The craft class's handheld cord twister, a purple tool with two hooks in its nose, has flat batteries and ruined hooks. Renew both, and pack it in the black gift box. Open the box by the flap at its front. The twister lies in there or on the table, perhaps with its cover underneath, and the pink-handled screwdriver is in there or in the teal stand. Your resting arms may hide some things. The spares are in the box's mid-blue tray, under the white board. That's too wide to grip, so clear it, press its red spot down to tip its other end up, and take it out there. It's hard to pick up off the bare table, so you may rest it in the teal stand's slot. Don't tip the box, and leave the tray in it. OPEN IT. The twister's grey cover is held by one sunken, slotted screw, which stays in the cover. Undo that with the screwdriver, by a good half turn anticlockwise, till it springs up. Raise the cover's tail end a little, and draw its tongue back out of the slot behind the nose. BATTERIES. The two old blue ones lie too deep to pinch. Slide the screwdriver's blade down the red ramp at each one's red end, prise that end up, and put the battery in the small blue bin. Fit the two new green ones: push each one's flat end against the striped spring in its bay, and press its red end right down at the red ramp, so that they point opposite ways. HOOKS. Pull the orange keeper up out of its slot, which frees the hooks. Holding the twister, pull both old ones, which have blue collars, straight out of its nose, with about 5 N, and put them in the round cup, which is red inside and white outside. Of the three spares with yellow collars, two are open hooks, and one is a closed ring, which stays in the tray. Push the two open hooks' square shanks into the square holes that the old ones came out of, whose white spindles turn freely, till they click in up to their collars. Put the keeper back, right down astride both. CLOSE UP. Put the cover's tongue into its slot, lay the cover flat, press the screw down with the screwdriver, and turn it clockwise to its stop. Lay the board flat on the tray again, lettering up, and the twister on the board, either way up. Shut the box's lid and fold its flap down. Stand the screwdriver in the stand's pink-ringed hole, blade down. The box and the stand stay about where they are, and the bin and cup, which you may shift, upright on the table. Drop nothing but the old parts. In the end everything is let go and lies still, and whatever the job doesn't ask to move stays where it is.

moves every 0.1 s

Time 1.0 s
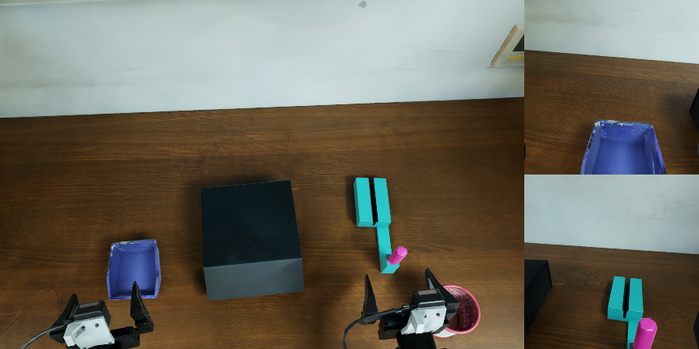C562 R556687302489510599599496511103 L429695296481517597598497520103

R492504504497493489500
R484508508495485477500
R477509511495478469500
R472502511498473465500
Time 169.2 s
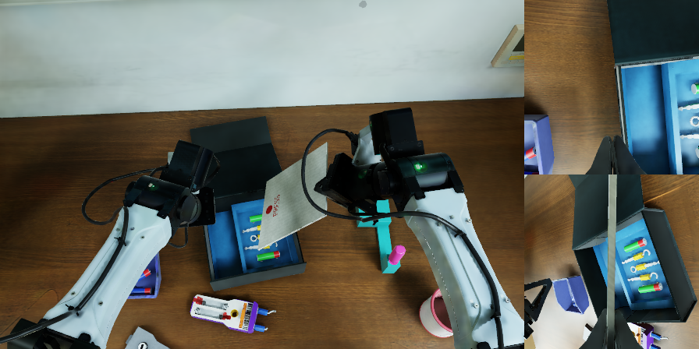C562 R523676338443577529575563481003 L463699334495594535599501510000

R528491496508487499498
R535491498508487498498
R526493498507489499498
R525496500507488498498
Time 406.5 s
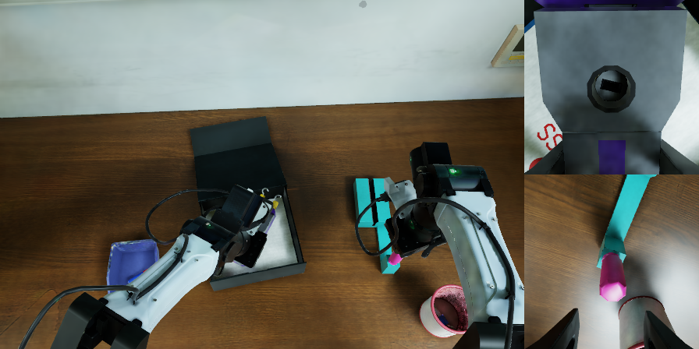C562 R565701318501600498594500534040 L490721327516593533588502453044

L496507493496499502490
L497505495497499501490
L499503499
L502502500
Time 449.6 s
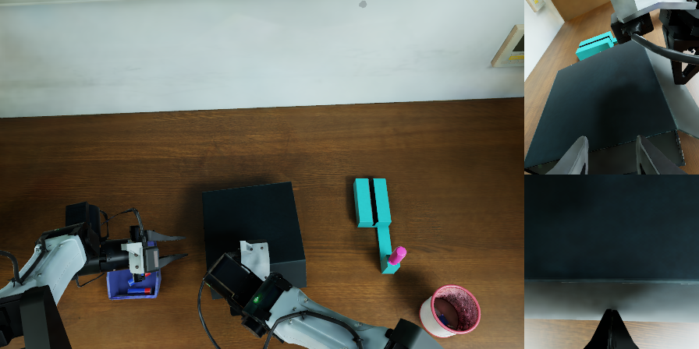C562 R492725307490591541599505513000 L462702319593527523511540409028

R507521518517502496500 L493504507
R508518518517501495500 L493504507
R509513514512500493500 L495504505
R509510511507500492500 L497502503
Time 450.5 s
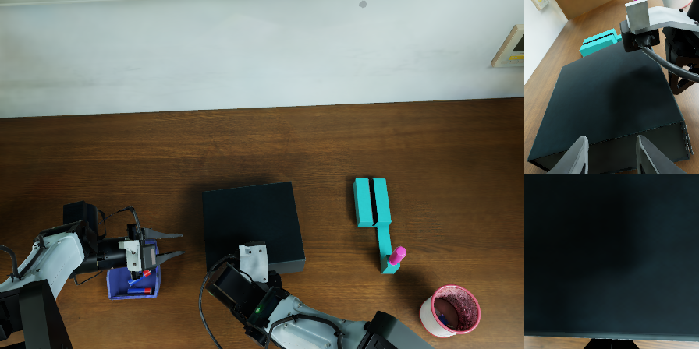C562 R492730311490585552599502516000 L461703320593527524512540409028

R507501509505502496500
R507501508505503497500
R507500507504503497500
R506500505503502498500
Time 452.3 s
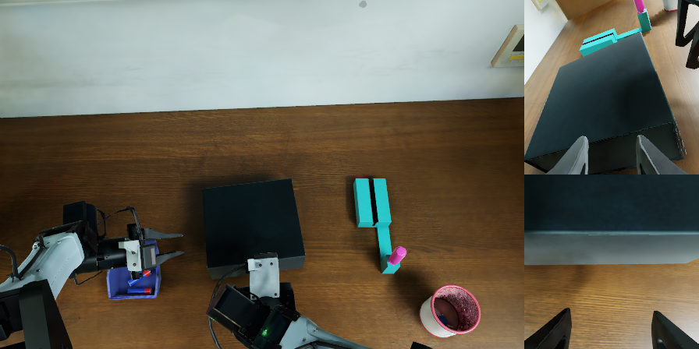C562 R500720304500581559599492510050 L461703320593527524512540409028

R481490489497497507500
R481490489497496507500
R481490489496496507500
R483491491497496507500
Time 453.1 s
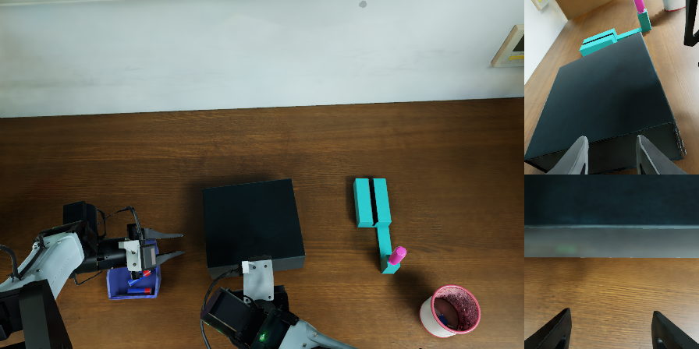C562 R495718301494582557599499513050 L461703320593527524512540409028

hold
hold
hold
hold
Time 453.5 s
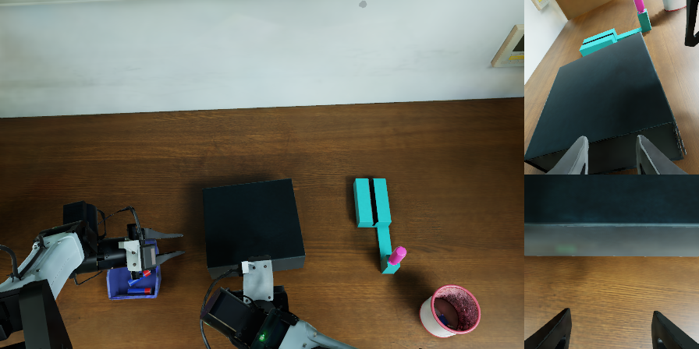C562 R495718301494582556599499513050 L461703320593527524512540409028

hold
hold
hold
hold
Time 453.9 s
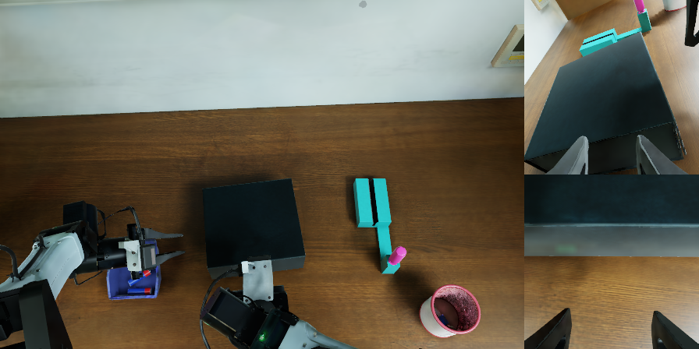C562 R495718301493582556599499513050 L461703320593527524512540409028

hold
hold
hold
hold
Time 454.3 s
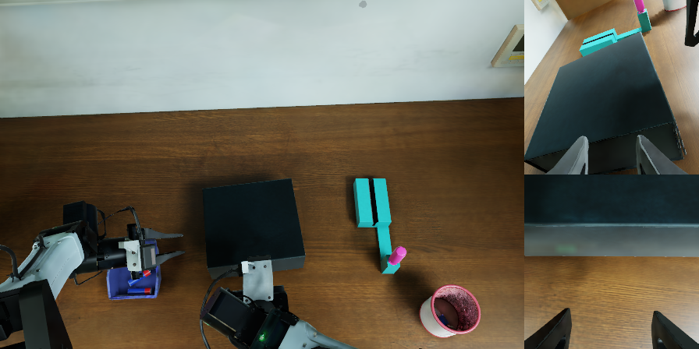C562 R495718301493582556599499513050 L461703320593527524512540409028

done
